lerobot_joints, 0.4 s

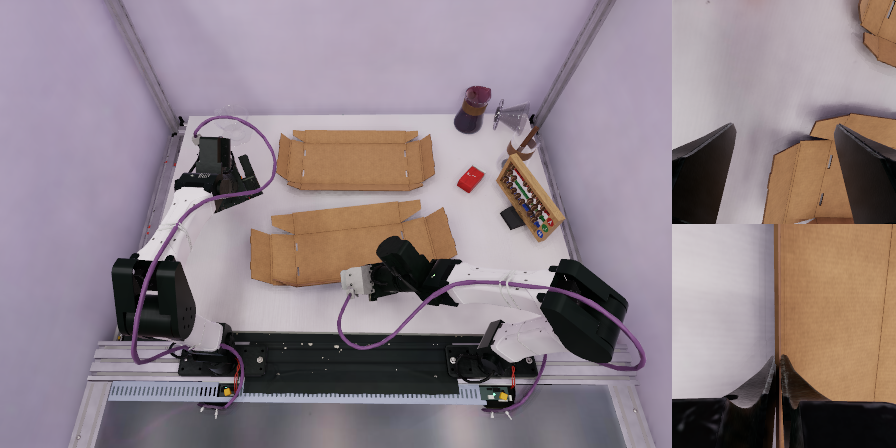R joints 56 77 32 -1 -7 -47, 185 -33 51, 25 66 -70, 90 11 43, 3. L joints -4 83 65 -33 -5 -24, 368 283 138, 63 4 -78, 30 -94 19, 80. Camera -179 25 966, 49 2 -87, 1 -100 -2
{"right_j1.pos": 56.2, "right_j2.pos": 76.8, "right_j3.pos": 32.1, "right_j4.pos": -0.8, "right_j5.pos": -7.4, "right_j6.pos": -46.9, "right_grip.pos": 3, "left_j1.pos": -3.9, "left_j2.pos": 83.3, "left_j3.pos": 64.7, "left_j4.pos": -33.1, "left_j5.pos": -4.7, "left_j6.pos": -23.9, "left_grip.pos": 94}

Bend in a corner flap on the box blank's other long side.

{"right_j1.pos": 53.0, "right_j2.pos": 81.5, "right_j3.pos": 43.2, "right_j4.pos": -17.9, "right_j5.pos": -14.3, "right_j6.pos": -39.0, "right_grip.pos": 0, "left_j1.pos": -4.7, "left_j2.pos": 98.1, "left_j3.pos": 84.4, "left_j4.pos": -61.5, "left_j5.pos": -2.9, "left_j6.pos": -34.9, "left_grip.pos": 93}
